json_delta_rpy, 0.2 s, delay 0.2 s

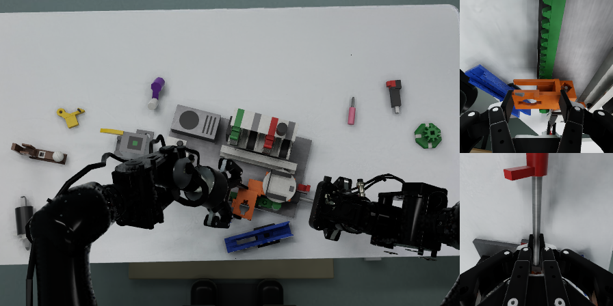R 322 -177 44, 23 21 -95, -95 25 -17, 10. L 328 5 57, -12 -48 -87, 97 -25 1, 62. Camera 186 27 1243, 21 0 -98, -1 -100 0

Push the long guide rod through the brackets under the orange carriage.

{"right": {"grip": 0.00}, "left": {"grip": 0.24}}
